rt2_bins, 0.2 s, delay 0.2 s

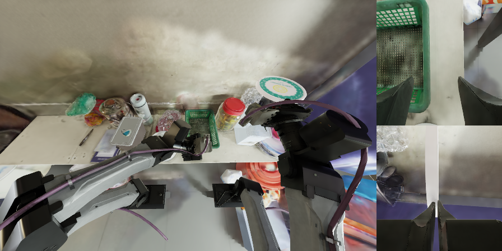R 260 -327 369, 99 -16 -6, 6 2 100, 2. L 187 -33 113, 13 -76 -64, -98 0 -20, 60. Camera 0 14 626, 55 -1 -84, -2 -100 1

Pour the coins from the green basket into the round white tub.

0 136 149 125 128 129 144 255 133 146 139 129 135 151 79
